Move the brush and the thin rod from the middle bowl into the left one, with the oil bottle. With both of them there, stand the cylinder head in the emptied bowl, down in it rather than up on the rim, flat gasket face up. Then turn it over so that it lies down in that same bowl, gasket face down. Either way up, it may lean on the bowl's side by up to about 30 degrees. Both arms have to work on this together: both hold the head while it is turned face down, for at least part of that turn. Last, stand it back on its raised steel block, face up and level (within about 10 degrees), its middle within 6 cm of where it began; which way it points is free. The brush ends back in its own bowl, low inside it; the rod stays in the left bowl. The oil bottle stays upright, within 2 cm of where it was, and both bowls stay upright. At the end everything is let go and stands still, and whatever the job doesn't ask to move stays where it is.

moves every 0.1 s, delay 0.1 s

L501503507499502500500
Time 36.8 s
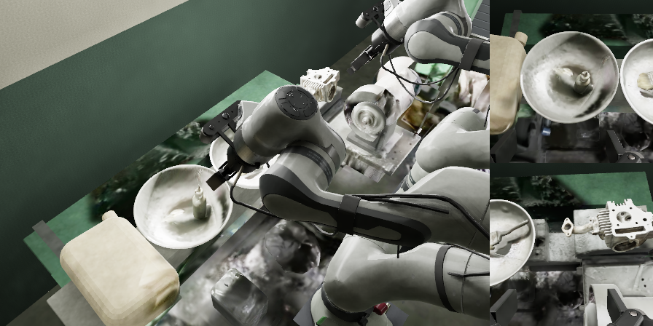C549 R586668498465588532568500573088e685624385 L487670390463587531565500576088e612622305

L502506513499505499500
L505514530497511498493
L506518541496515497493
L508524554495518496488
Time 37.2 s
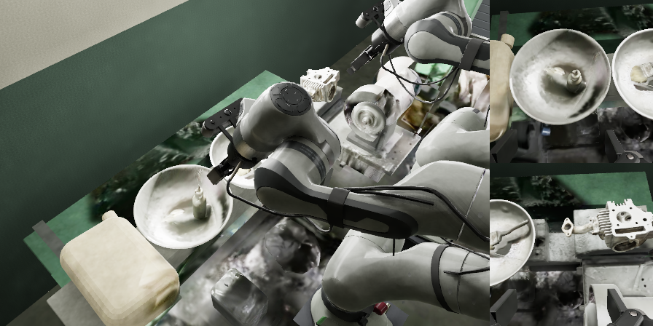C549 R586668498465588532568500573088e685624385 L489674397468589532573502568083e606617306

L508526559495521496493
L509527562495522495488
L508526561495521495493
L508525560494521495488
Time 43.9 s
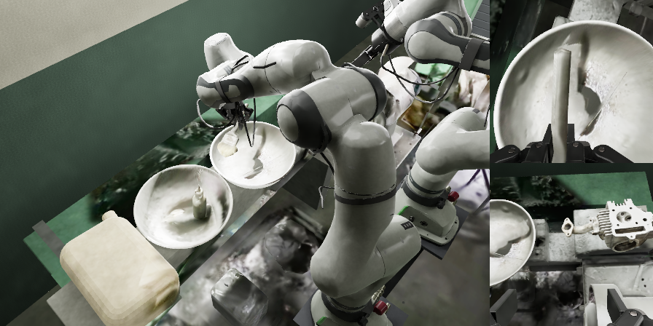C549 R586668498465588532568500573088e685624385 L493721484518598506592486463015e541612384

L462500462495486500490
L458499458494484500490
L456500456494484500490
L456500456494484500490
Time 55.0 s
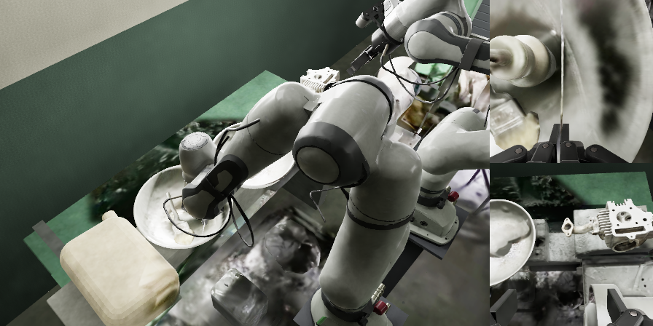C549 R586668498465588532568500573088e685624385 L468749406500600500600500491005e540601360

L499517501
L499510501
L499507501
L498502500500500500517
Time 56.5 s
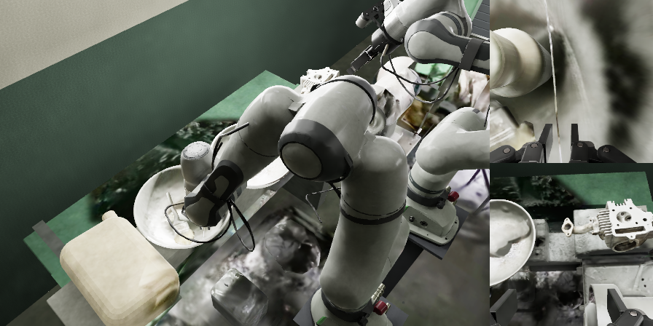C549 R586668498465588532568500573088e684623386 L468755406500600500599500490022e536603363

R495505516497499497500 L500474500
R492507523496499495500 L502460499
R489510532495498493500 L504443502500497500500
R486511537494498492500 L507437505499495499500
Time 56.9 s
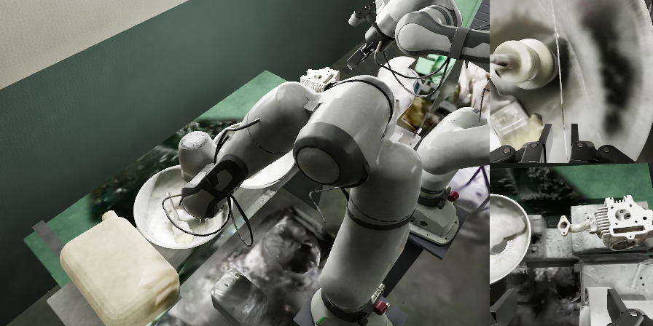C549 R583671504470591528567500574088e678614393 L468743406499600501600501491022e542600358

R486513541493498491500 L519445523499484499500
R485513543492498490500 L528456538499474499500
R485513544492498490500 L536473550499469500500
R485513544492497491500 L536477550499467500500
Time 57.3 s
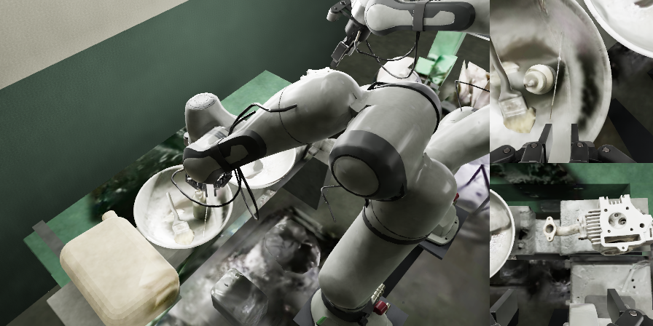C549 R578677521482597518565498576088e661600414 L476722418500600500598500519022e554597350

R485514542492497491500 L536478551500466500500
R485516541492498491500 L537477553500465499500
R485519541493498491500 L537480552499465498500
R486520541493498492500 L536482552499465497500
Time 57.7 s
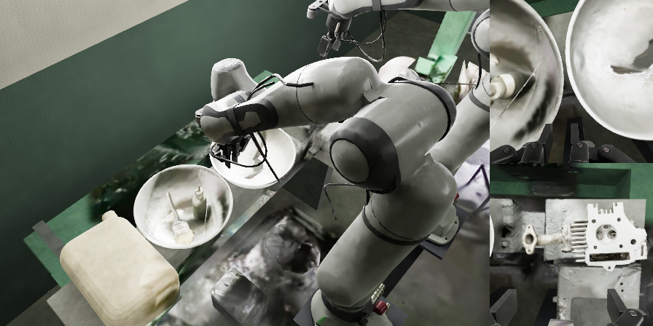C549 R572685538495600506562498578088e640596435 L491713440500600501575500566022e556597353

R486522539493498492500 L536486551499465496506
R487523539493498493500 L535487550499466494506
R487527537494499493500 L534491549499466492511
R488529536494499494500 L533493550499466491506
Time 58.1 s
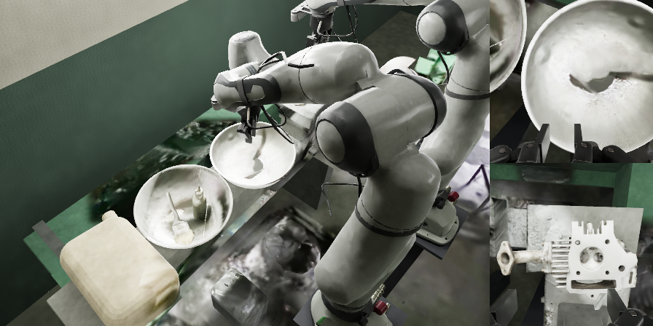C549 R566695554506600497560499580088e621603454 L506707462507600501532497595029e554599361

R489530530495498495500 L534496548500466490513
R490530527496499495500 L533498547500467489508
R493525520497499497500 L532501545501468487517
R494521515498499498500 L531504546502468487510
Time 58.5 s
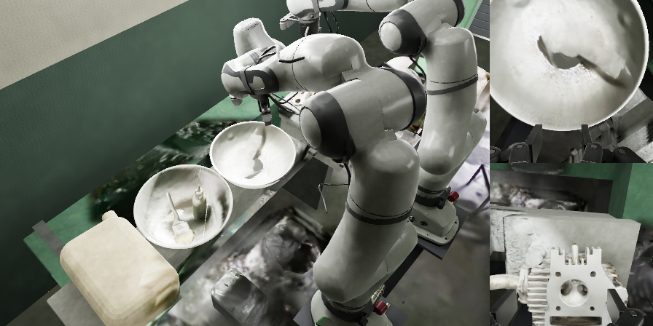C549 R562709565514599491558499581088e609614469 L520706482520598508481496598043e549602371

R497513509 L531506545502467486519
R498508506499500499500 L532506545502467486511
R498503503 L532507547503469486520
R499501502 L533509549503470487511
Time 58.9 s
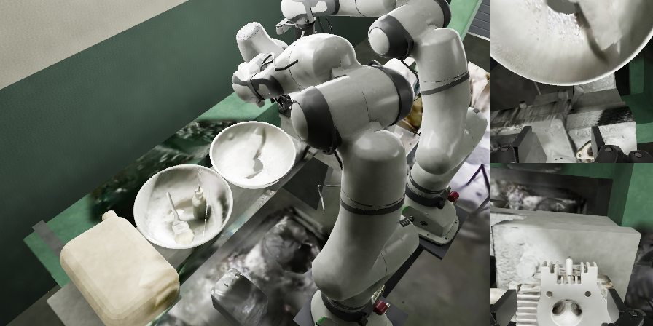C549 R561714569516598490558499582088e605619473 L532709501532592524436502577063e547606379

L532513546502477490513
L530516544501485494506
L520512531500493497500
L512508520
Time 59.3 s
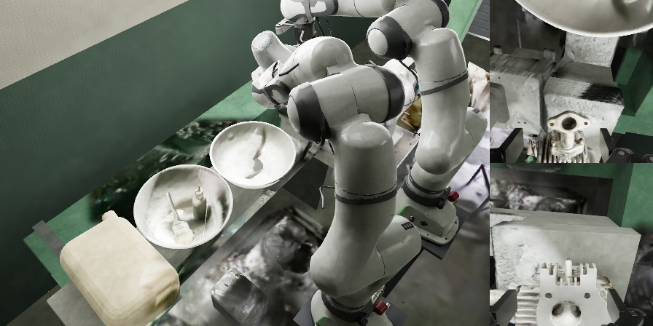C549 R561714569516598489558499581088e605620474 L545715519534587536417510555077e547612388

L502502506
hold
hold
hold
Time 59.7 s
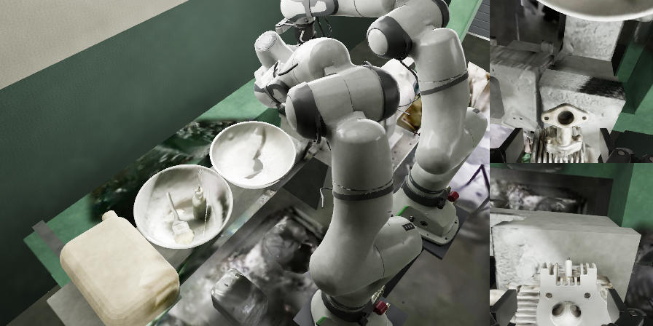C549 R561714569516598489558499581088e605620474 L547716523534587536416510554077e547614391

hold
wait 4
R501504500 L502503502
R502509501 L503507504
R503521501 L506515509
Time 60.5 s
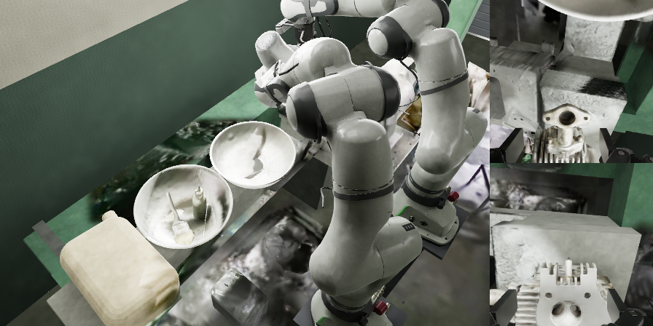C549 R561715569516598489558500581088e605620474 L547716523534587536417511554077e547615392

R504530502 L507521514
R505536500 L510526515
R505535499 L510527515
R504527498 L507522511
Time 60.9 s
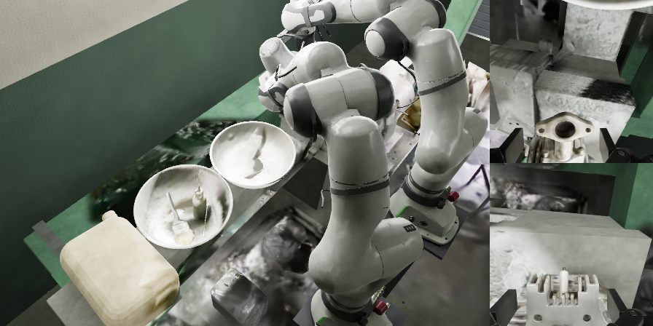C549 R563727569516598489558500581088e604622476 L551725527534587536417511554077e547619397

R502522498 L505516509
R501512499 L503508505
R501508500 L502505504
R500503501 L500503502
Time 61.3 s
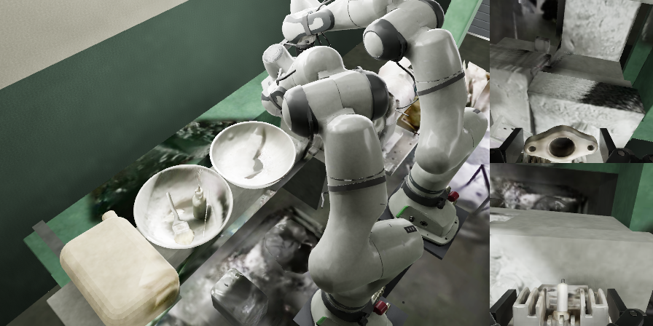C549 R564734568516598489558500581088e603623476 L553731530534587536417511554077e547623401

L499501502
R500501501501500500460 L499500501501500500460
R500501501501501500460 L500500501501500500460
R501501501500501500460 L500501500501500500460
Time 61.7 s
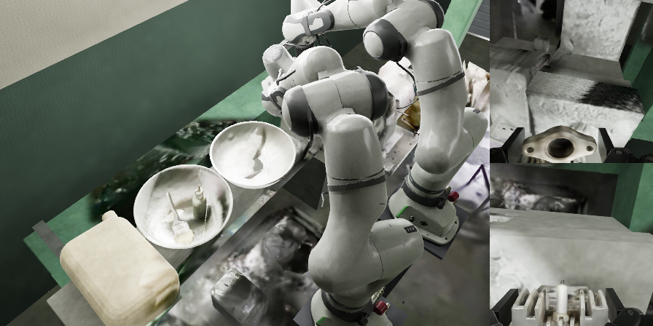C549 R564735568516598489558499581080e603623476 L553732530534587536417510554070e547624401

R501500500500500500460 L500500501500500500460
R500500500500500500460 L500500501500500500460
R500500500500500500460 L500500500500500500460
R500498500 L500498500
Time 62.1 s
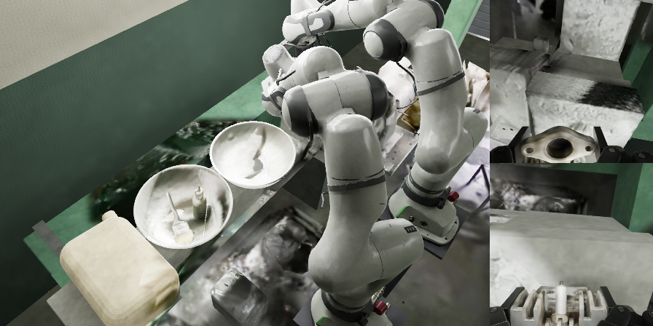C549 R564735568516598489558499581075e603623476 L553732530534587536417510554066e547623401

R500495500 L500495500
R499486498 L499486499
R498476497 L498477497
R489465488 L490466488499499500490
R482462480500498499490 L484463479498499501490
R470473466501497498490 L472475464496498502490
